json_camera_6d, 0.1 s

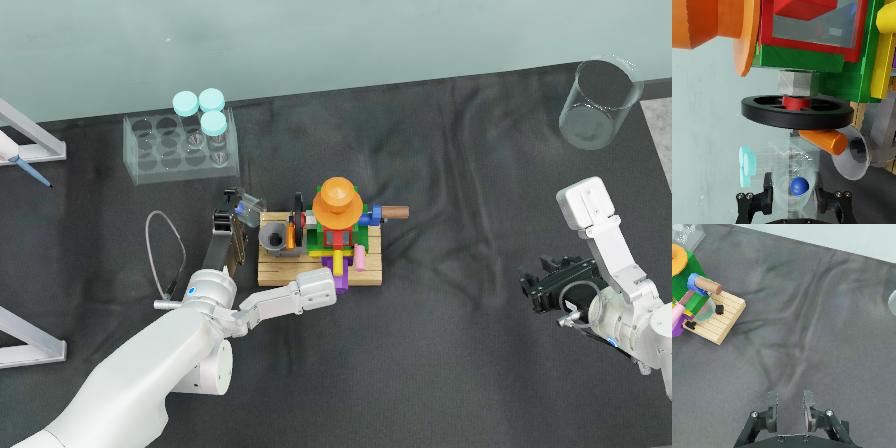R 240 56 985, -32 -25 91, 89 -42 20, 24. L -128 -19 1098, 13 -68 72, 8 73 68, 36. Camera 1083, 0 -44 -90
{"right": {"position": [0.240, 0.056, 0.985], "rotation": [-0.333, -0.872, -0.358, 0.885, -0.420, 0.199], "gripper": 0.024}, "left": {"position": [-0.128, -0.019, 1.098], "rotation": [0.988, 0.030, -0.153, 0.082, 0.732, 0.676], "gripper": 0.036}}

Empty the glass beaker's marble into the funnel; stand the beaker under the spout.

{"right": {"position": [0.240, 0.055, 0.985], "rotation": [-0.333, -0.872, -0.358, 0.886, -0.420, 0.199], "gripper": 0.024}, "left": {"position": [-0.121, -0.012, 1.099], "rotation": [0.995, 0.091, -0.041, -0.032, 0.679, 0.733], "gripper": 0.000}}
